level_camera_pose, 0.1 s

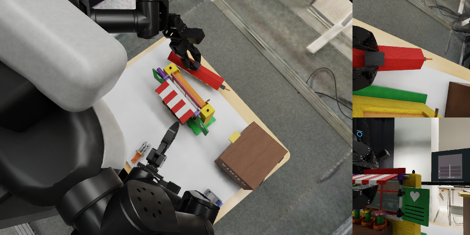R 2 953 215, 52 -3 86, 3 100 2, 29. L 85 1051 496, 47 82 -32, -56 -1 -83, 25. Camera 1142, 0 97 25, 100 0 0
R501738304552497586503600502029 L521763374547582468444499417025

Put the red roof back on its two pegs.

R501738304552497586503600502030 L520753372546582466442499419000
